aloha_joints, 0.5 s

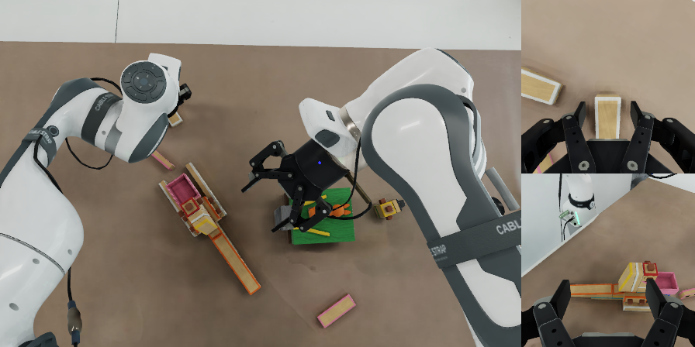R joints 36 18 -22 -90 59 82 -117, 476 -10 293, -50 67 -54, 80 60 1, 80. L joints -16 41 -6 -81 20 130 -63, 748 226 19, 22 14 -97, 56 -83 0, 63. Camera 452 1 864, 15 -2 -99, 0 -100 2
[-0.272, 0.713, -0.110, -1.410, 0.354, 2.277, -1.092, 0.72, 0.633, 0.311, -0.381, -1.566, 1.024, 1.440, -2.040, 0.91]

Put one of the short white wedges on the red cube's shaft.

[-0.280, 0.710, -0.103, -1.411, 0.352, 2.269, -1.090, 0.72, 0.633, 0.311, -0.381, -1.566, 1.024, 1.440, -2.040, 0.91]
